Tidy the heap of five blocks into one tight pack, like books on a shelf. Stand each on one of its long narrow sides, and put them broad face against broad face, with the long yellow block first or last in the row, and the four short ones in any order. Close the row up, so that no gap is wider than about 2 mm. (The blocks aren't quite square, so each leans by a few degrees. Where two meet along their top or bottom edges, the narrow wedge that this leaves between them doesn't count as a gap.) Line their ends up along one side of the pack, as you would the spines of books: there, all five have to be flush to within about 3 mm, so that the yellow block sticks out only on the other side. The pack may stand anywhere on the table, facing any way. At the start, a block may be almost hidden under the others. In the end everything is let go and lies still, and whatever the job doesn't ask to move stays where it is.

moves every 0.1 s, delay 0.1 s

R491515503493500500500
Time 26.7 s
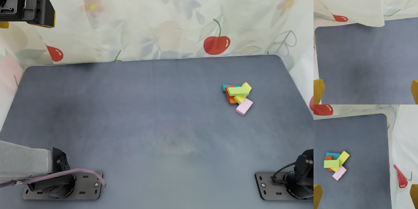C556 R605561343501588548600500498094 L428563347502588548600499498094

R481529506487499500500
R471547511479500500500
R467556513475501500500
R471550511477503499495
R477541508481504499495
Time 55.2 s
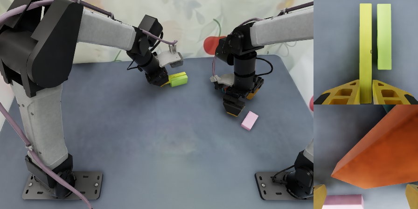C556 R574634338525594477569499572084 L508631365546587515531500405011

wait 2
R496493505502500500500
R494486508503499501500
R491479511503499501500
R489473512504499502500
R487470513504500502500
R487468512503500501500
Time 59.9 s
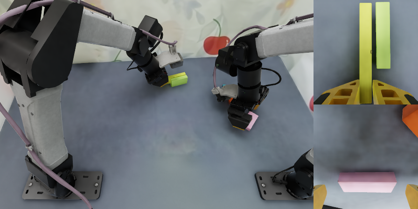C556 R574632324528593477564500577084 L508631364546588515531500405011

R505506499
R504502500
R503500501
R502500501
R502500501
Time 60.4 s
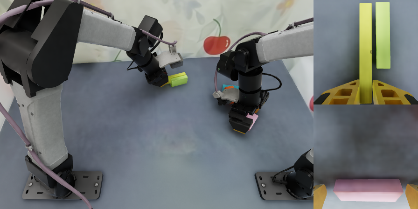C556 R575634324528593477563500577084 L508631364546588515531500405011

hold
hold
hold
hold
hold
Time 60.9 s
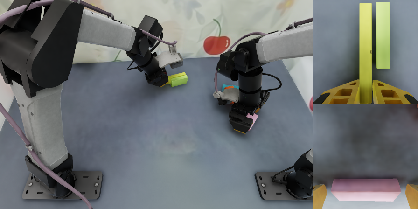C556 R575634324529593477563499578084 L508631364546588515531500405011

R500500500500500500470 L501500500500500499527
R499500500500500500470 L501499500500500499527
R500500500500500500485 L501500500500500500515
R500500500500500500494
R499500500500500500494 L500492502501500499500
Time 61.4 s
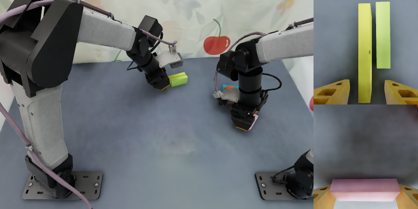C556 R575634324529593477563499578061 L508631364546588515531500405037

R500500500500500500494 L499485504502500498500
R498487501501500501474 L497478505503500498500
R496474502502500501490 L496474506503500498500
R481472512513504509490 L495472505503500498500
R464476526526508517490 L494470507503500497500
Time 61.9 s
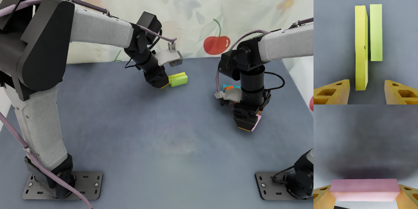C556 R576631323530593477563499578061 L507627362545588514530500405037

R453482529531511522490 L482464503503499498500
R450487521529512523490 L471458498503500499500
R456494511523512521490 L472461497503500498500
R461496507519512520490 L477470498503501498500
R461496509520513520490 L480480494
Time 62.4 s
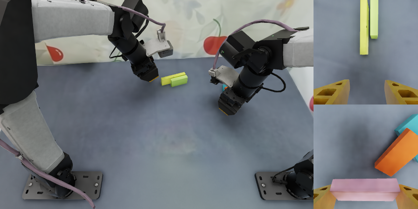C556 R560625336502598520573484567061 L497614360544589516532501405037

R458495512523513522490 L478484490499501500500
R461495511522513521490 L476483490499501500500
R468495510520513518490 L476482490
R469495512521514518490 L474481489499501500500
R467495515524515519490 L472480487498502500500
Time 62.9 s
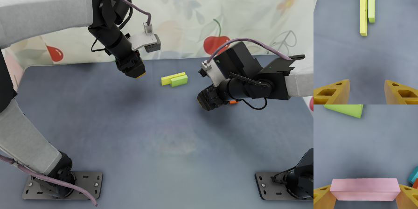C556 R542622344478581555584488552061 L487607355541590515532501405037

R466497516525515520490 L482485493
R468504516524516518490 L493490502502502498500
R477515516518515513490 L501494505502502497500
R484523517513513508490 L502495505501501497500
R493530516506509503505 L502495505501500497500
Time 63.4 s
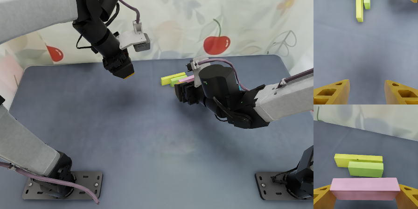C556 R525619353467543584593499536061 L481603351540591513531500405037

R495532514501505499500 L502495505
R495520509 L501496505
R492506507 L501496504
R492496507502501503500 L501496504
R492495507502501503500 L501497503
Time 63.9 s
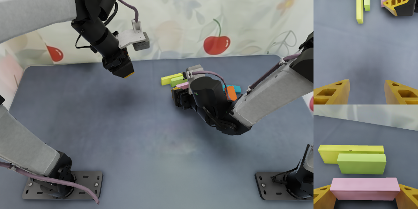C556 R525628356472542586595498532061 L481603352541590513531499405037

R493498506 L501499502
R494499506
R496499504
R498499502
R498499501
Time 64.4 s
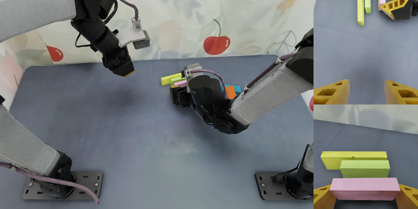C556 R523628357472541587595498532061 L481602352542590513531500405037

hold
hold
hold
hold
R498503505499499502500
R496506511498498503500
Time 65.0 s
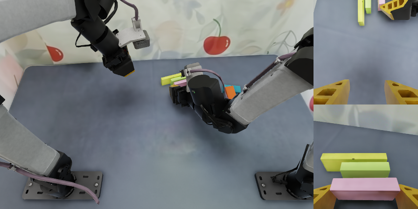C556 R523627358472540587595499531061 L481602352542590513531500405037

R496510511498498503490
R496511507498497502490
R496509502498496501504
R497505500498497501500
R497501500499497501500
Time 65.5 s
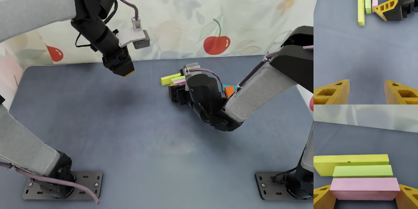C556 R523631361471540587595501531061 L481602352542590513531500405037

R497501500
R498501500
R498502499
hold
hold
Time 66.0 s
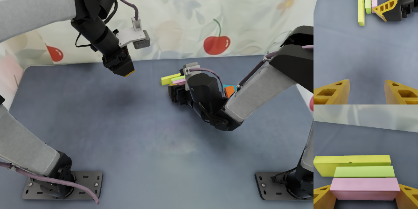C556 R522631361470540586595502532061 L481602352542590513531500405037

hold
hold
hold
hold
R501500500500500499526
